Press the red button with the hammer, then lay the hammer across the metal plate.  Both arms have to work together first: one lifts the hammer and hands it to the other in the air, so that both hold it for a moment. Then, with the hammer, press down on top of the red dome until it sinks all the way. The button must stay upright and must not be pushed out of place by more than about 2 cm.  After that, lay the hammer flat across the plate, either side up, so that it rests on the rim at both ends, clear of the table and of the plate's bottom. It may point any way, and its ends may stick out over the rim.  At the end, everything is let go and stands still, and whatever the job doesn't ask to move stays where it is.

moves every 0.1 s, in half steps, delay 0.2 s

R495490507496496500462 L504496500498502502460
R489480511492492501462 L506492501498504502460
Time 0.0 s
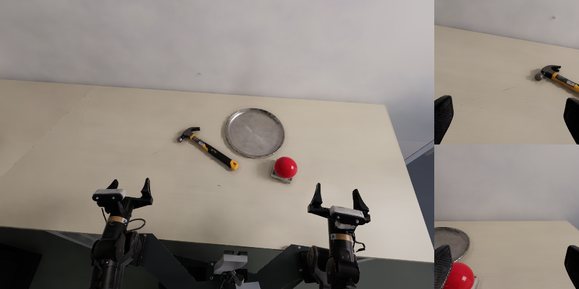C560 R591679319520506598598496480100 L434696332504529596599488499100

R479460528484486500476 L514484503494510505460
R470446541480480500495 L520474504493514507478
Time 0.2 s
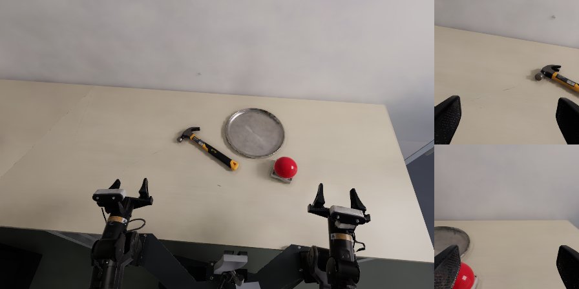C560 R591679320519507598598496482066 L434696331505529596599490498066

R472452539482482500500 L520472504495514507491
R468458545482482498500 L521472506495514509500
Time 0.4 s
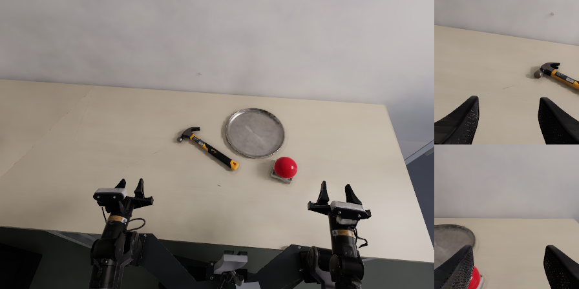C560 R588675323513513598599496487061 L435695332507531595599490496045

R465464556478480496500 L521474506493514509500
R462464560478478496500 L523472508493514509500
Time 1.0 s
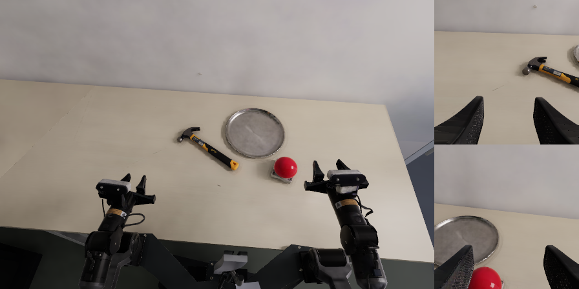C560 R580666335499528596600494503061 L439690333514536592599497486044

R464494548486486497500 L521478508496512504500
R455498555485484495500 L523476508494514505500
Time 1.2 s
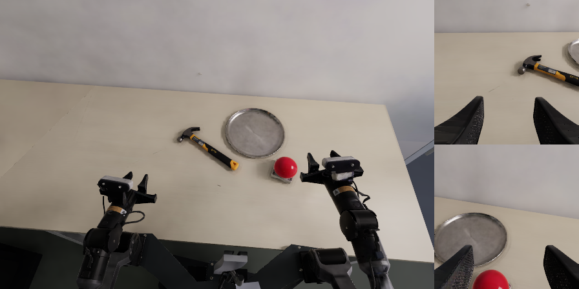C560 R577664341493534594599494509061 L441688333517537591598499482044

R446498565483482496500 L527474509494516505500
R464498548487486495500 L521478508496512502500
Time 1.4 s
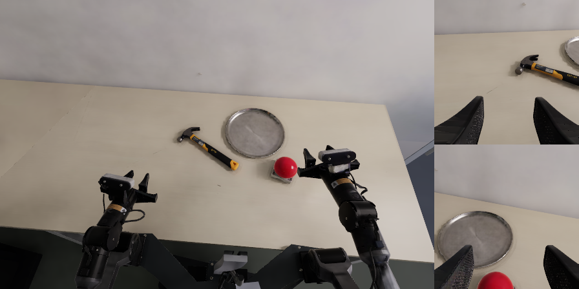C560 R573664346489539592599494515061 L443687334520539590598501478044

R462504546487486495500 L521480508496512502500
R453512551485484495500 L523478510496514504500
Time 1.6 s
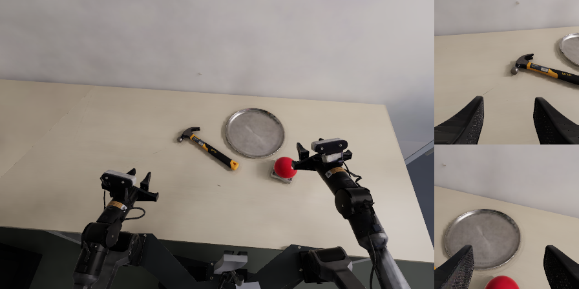C560 R569664351485543589598493520061 L444685334523540589597502474044

R442510562485482495500 L527474511496516504500
R458506544492488497500 L521478510496512502500
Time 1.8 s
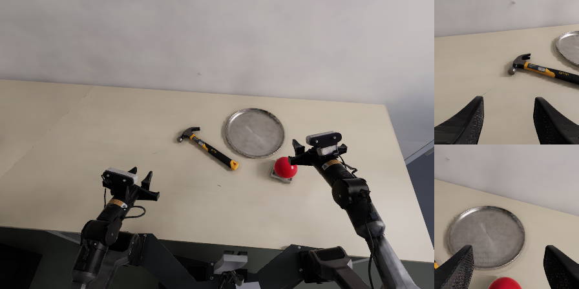C560 R567665354483545587597493522061 L445684335524541588596503472044

R456516540489488495500 L521480510496512502500
R448518543489486495500 L525480512496516504500
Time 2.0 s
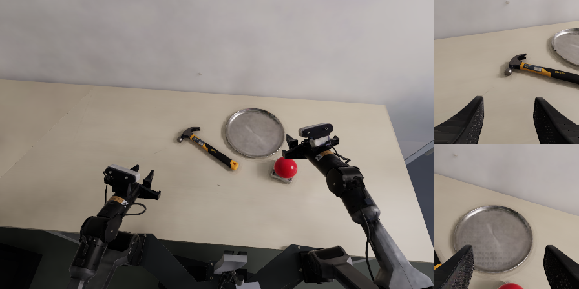C560 R562667360479550584596493528061 L447682336527542587595505468044

R439522554487484495500 L529476513496518504500
R457516538490488497500 L521480510498514502500
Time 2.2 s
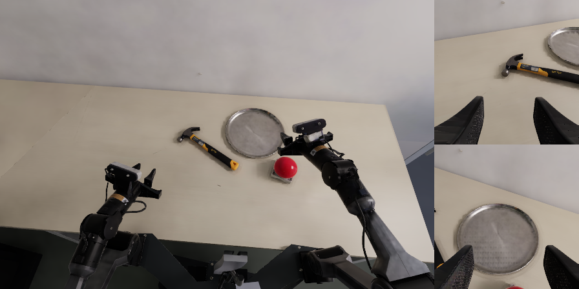C560 R559667362477552582595494530061 L448682336528543586594506466044

R455520534491488495500 L521480510498512502500
R445526537489486495500 L525478512498514502500
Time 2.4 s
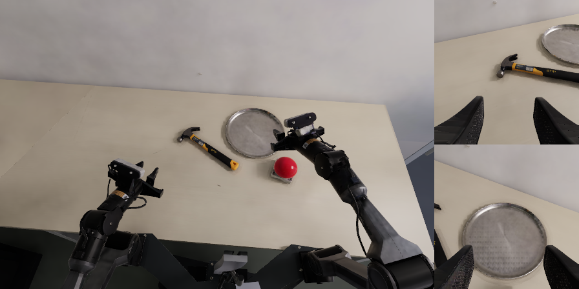C560 R553670367474556579594494535061 L451680337532545583592508461044

R434532545487484495500 L530474515496516502500
R455524530492488497500 L523480512498512502500
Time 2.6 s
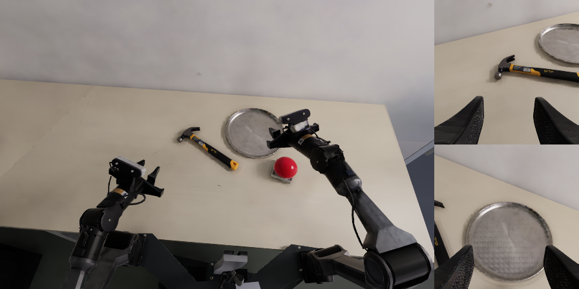C560 R551671369473558577593494537061 L452679338533545583591509459044

R455526529491488495500 L525480512498514502500
R447532529491486495500 L527480511498514502500
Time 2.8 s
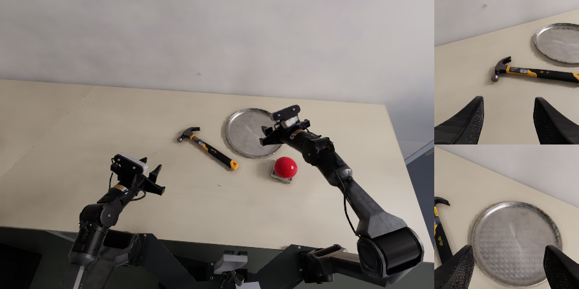C560 R546674372471561574591494541061 L453678339536546581589510455044

R433540537489484495500 L534476515498518504500
R452530525492488497500 L525480512498514500500
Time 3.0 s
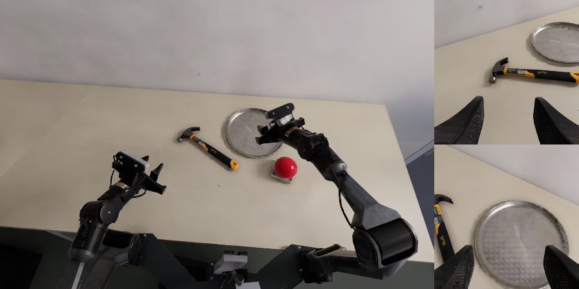C560 R543676375469563572590494544061 L455677339538547580587510453044

R452532521492488497500 L527482511498514500500
R446536521491488495500 L531482511498516502500
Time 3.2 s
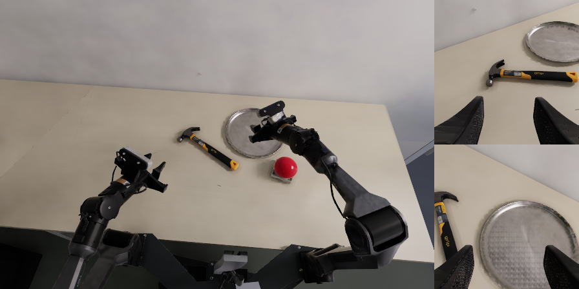C560 R538680377467565568588495547061 L457675340540548578585512449044

R434546526491484495500 L534478517498516502500
R451534517494488497500 L525482512498512500500
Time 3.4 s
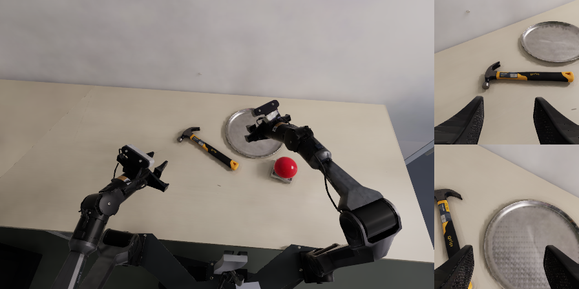C560 R533683380466568565586495550061 L459674341543548576583513445044

R453536515493488495500 L527482511500514502500
R445540515491488495500 L531482513500516502500
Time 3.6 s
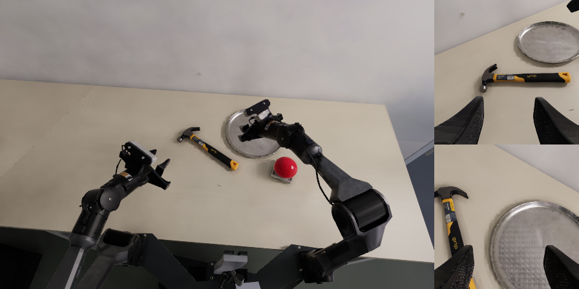C560 R529687381464569563585496553061 L461673342545549575581513443044

R435550518491486495500 L538478514500518502500
R455538510494490497500 L529482511500514500500
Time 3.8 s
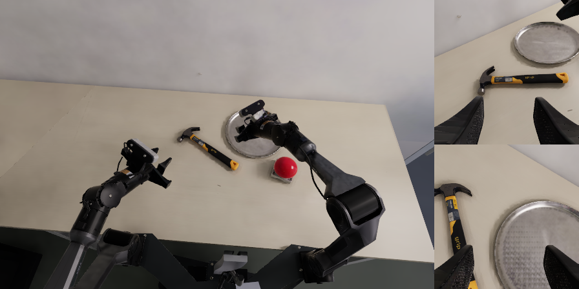C560 R524691383463571560583496556061 L463672343547549573578515440044

R456540506493490495500 L529484511500514500500
R448544507494488497500 L533484513498516500500
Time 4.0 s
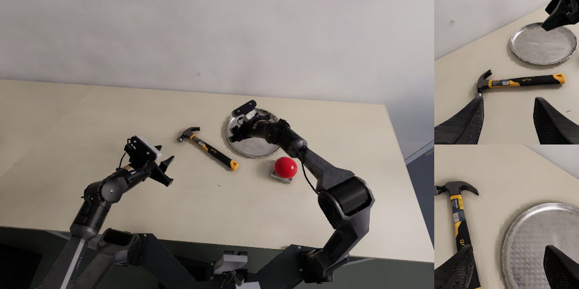C560 R520696384462574556581496559061 L465671344550550571576516436044

R439554510491486495500 L540480514498518502500
R454540504494488497500 L531484509500514500500
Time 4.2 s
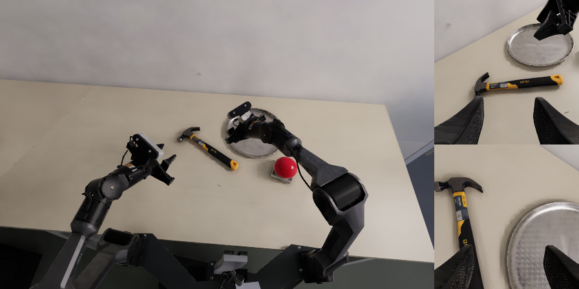C560 R518698384462574555580497560061 L466671345551550570574516435044

R456542500494488497500 L531484511500514500500
R450546501494488497500 L535484513500516500500
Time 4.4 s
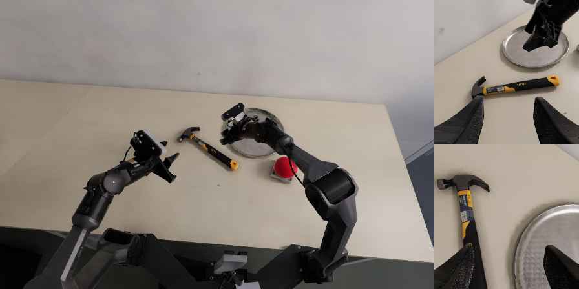C560 R512704385461577551577497564061 L469669346554551567570517431044

R442556502491486495500 L540482514500518500500
R456542498494490497500 L531484511500514500500
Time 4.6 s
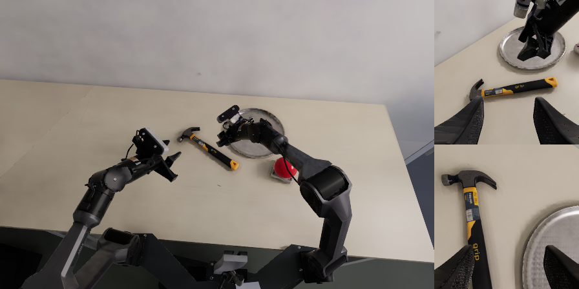C560 R510706385460577549576498565061 L470669347555551566569517430044

R461540494494490497500 L529486509500514500500
R463534495496490496500 L529488509500514498500
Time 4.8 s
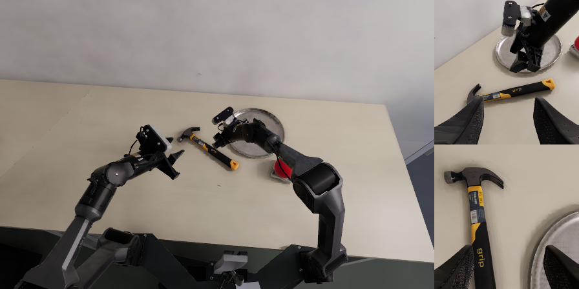C560 R505711386460579546574498567061 L472668348557551564566518427044

R464534497496490496500 L531488507500514498500
R467532495496492496500 L529488507500512498500
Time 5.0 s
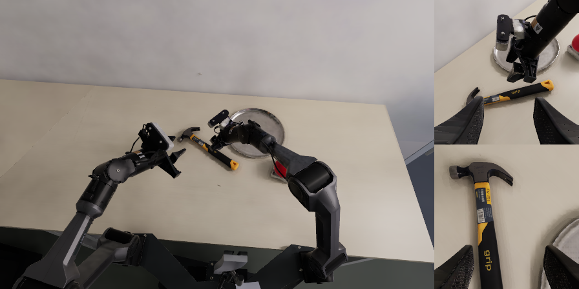C560 R503714385460580544572499569061 L474667349559551563563519425044

R473526495496492498500 L525488506500510498500
R480518496498494498500 L520490504500508498500
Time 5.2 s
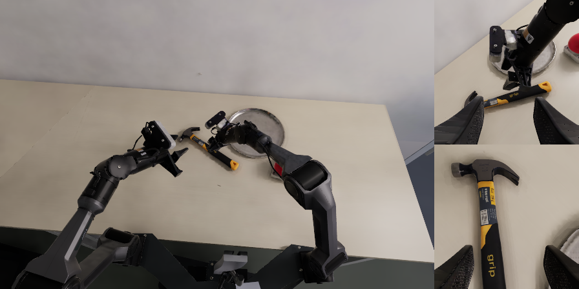C560 R500718385460581542571499570061 L476667350561551561561520423044

R483514496 L518492504500506498500
R483512496 L518490502500506498500
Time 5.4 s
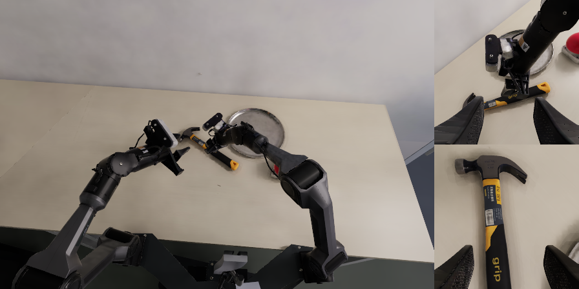C560 R498720385459582540570500572061 L477667351561552560559519422044

R484510498498496500500 L517490504500506498500
R484510500 L517490504500506498500
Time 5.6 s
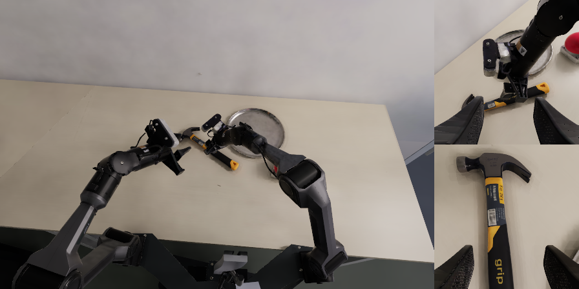C560 R497721384459583539569500572061 L478667351562552559558520421044

R486510499500496500500 L517490504500506498500
R488508497 L516492502498506498500
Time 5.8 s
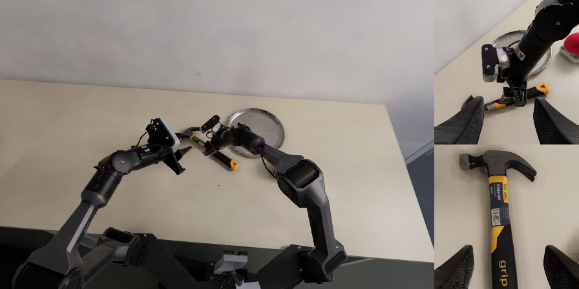C560 R496723384459583539569500573061 L478667351562552559558520421044

R490502499 L514492501498504496500
R492498501 L512494499
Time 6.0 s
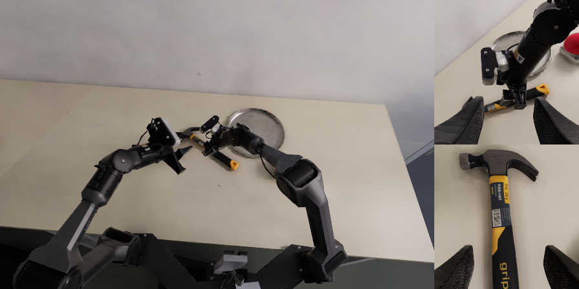C560 R496724384459583538568500573061 L479667351563552558557520420044

R494496501 L510494499
R494496501 L510494499
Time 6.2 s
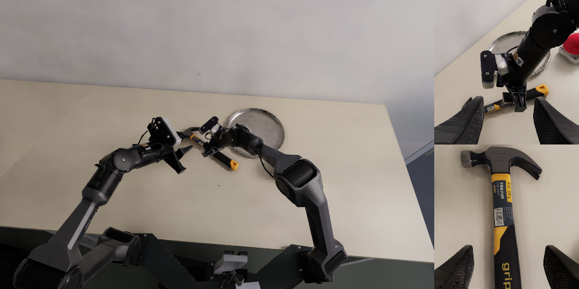C560 R495724384459583538568500573061 L479667351563552558557520420044

R494496501 L510494499
R496496500 L508494499
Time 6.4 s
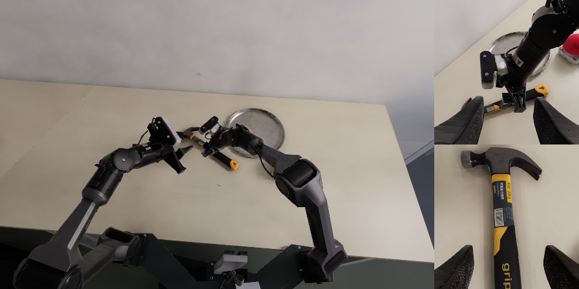C560 R495724384459583538568500573061 L479666351563552558557520420044

R496496502 L504496500
hold
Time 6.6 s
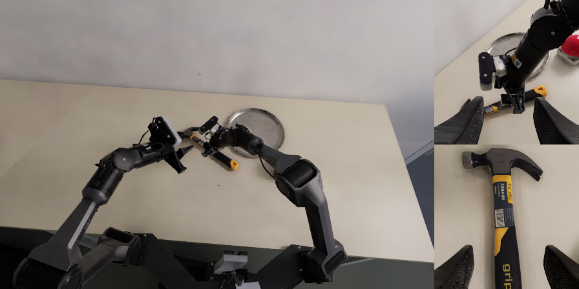C560 R495724383459583538568500574061 L480666351564552557556519420044

hold
hold
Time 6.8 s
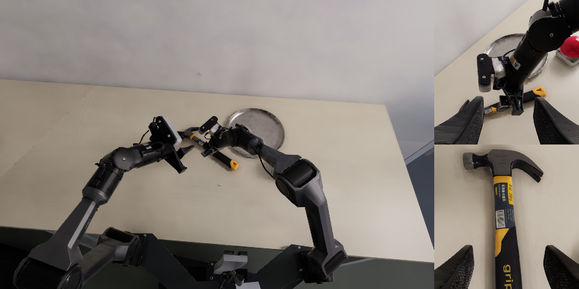C560 R495724384459583538568500574061 L480666351564551557556519419044

hold
hold
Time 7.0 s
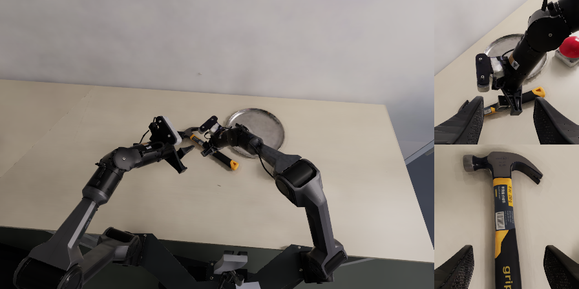C560 R495724384459583538568500574061 L480666351565551557556518419044

R498508502498496496500
R494514505495494494500
R490530505493490493500
R490542505491488491500
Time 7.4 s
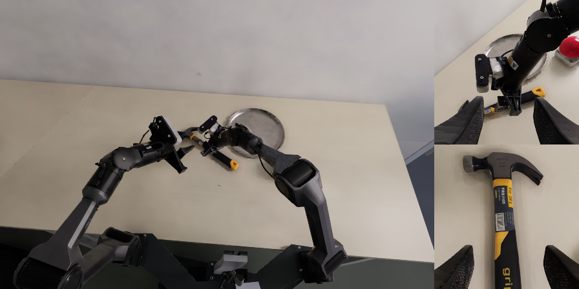C560 R494724384459583538567500574061 L480666351565551556556518419044

R494538503493490493500
R498534500493494495500
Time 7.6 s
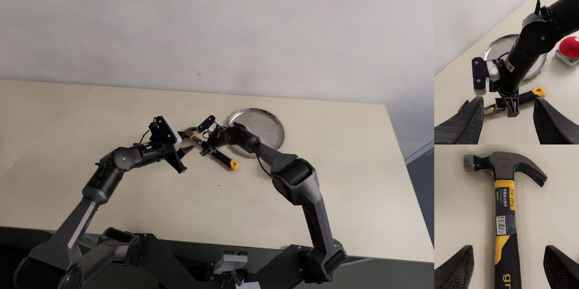C560 R493726385459584535565500576061 L480666351565551556556518419044

R498528500
R498524500
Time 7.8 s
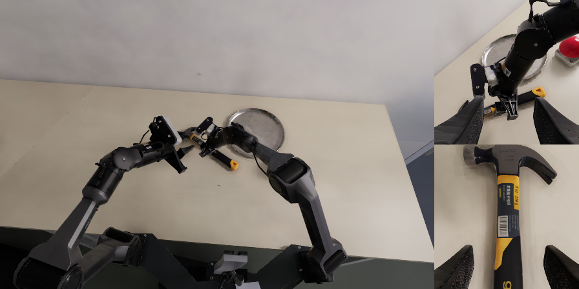C560 R492730385460586533563500578061 L480666351565551556556518419044

R498520500
R500518502
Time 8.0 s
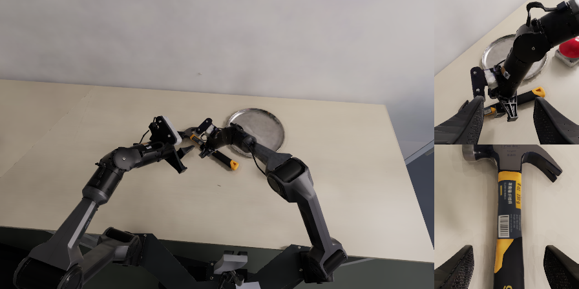C560 R492733385460586531562500578061 L480666351565551556556518419044

R500510504
R498510504
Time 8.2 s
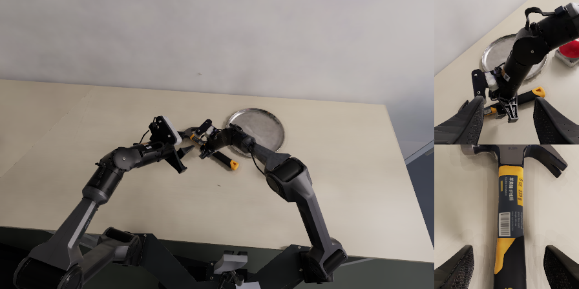C560 R492734385460587531562501578061 L480666351565551556556518419044

R499510506
R499510506
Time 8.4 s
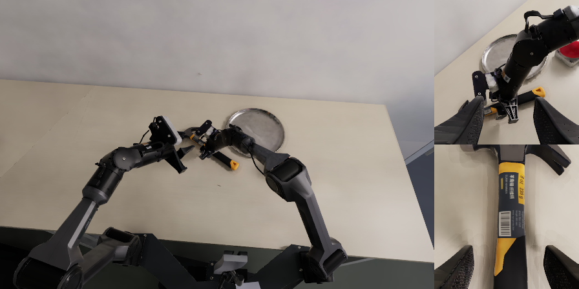C560 R492735385461587530562501578061 L480666351565551556556518419044

R498508504500502502460
R500502504502502502460
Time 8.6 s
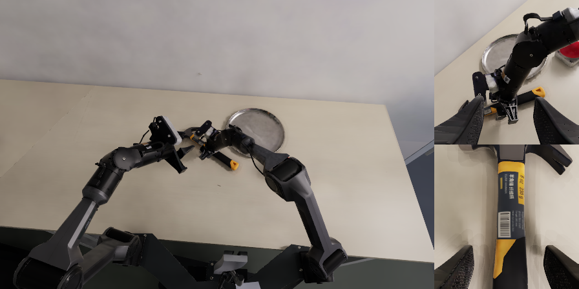C560 R492737385460587530562501578061 L480666351565551556556518419044

R500498504502500500460
R502498502500500500472
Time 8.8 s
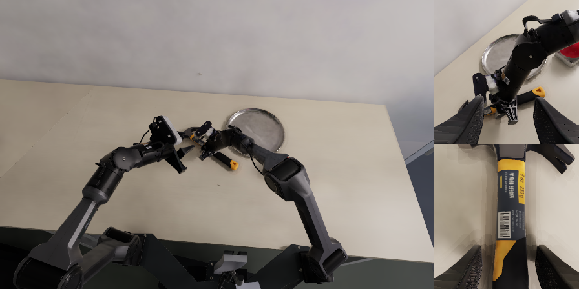C560 R491737386460587530562501578037 L480666351565551556556518419044

R502498502500500500473
R502498502500500500473
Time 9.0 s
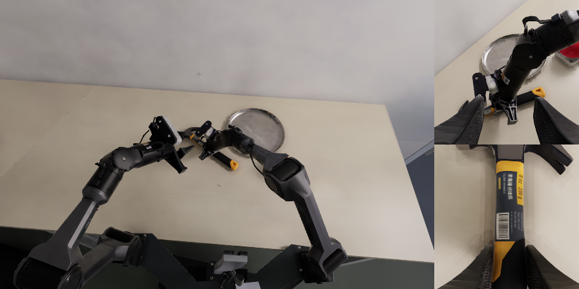C560 R491737386460586531562501578027 L480666351565551556556518419044

hold
hold
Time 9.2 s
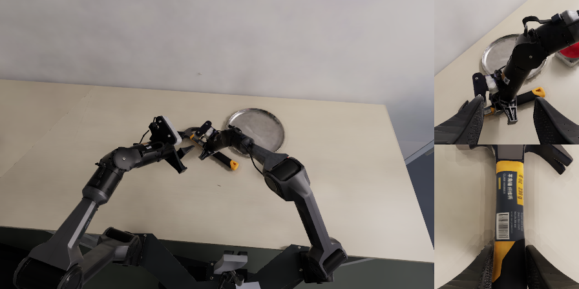C560 R491737386460586531562501578027 L480666351565551556556518419044

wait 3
R498486500 L506502503500506504500
R498474500 L511506507501510506500
R506446497504496500490 L521512512501518512500
R514420497506492499490 L528516515500524516500
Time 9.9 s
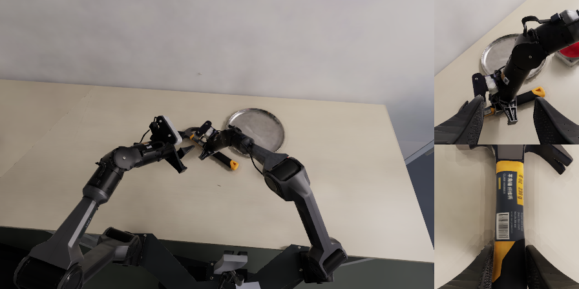C560 R491737386460587530562501578027 L481666352565552556555519418044

R512418499508492501490 L523514514499520514500
R522404500514488501490 L525516512499522514500
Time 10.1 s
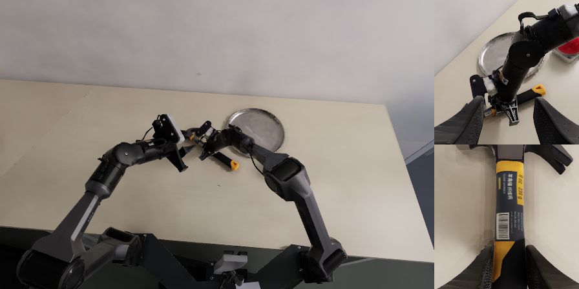C560 R492736384461588528561502579027 L482667353566554552550521416044

R536398499516484500490 L525520510499524514500
R546400494516480498490 L527522511502526516500
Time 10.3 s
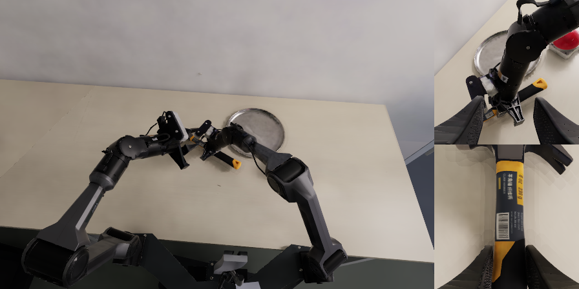C560 R493730382461588527557500582027 L485668355567557548543522413044

R549402487518478498490 L527524509502528516500
R550404479518476500490 L527526509502530516500
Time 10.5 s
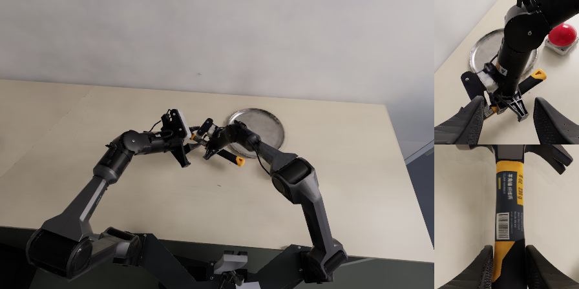C560 R495726381460588527552498585027 L486669356568559544538523410044

R548410475518474500490 L527526509501530514500
R547412471518474500490 L527528509501530514500
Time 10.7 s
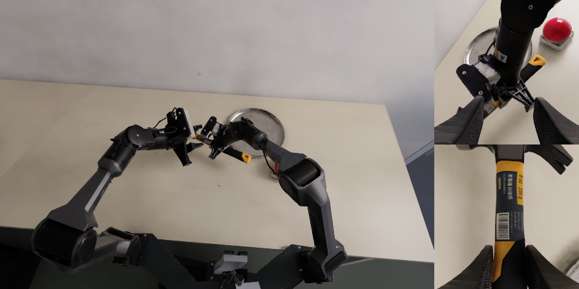C560 R500720379460588526546494589027 L488671357569561539531524408044

R549414467520472500490 L527530509501530514500
R545418468518474500490 L525528508501530512500
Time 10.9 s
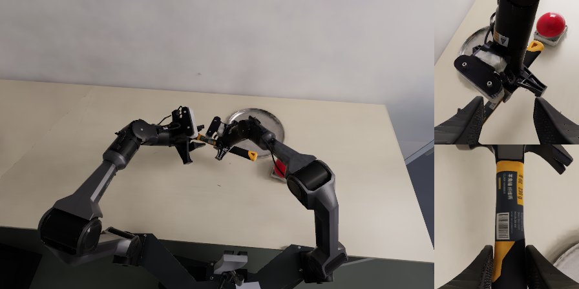C560 R504713376458587525536490593027 L491674359569564532520526406044

R541428470518478502490 L522526504501526512500
R534438473516482502490 L518524500501524510500
